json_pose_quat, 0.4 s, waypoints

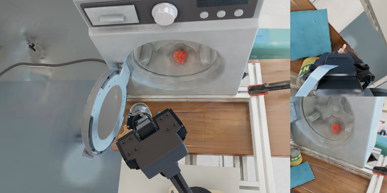R 190 189 47, -4 27 -96, -77 60 20, 41. Camera 0 -1 814, 38 21 -90, 10 -98 -18
{"arm": {"position": [0.190, 0.189, 0.047], "rotation": [0.038, -0.426, 0.894, 0.131], "gripper": 0.041}}

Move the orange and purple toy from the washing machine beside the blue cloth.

{"arm": {"position": [0.204, 0.125, 0.108], "rotation": [0.038, -0.411, 0.901, 0.133], "gripper": 0.042}}
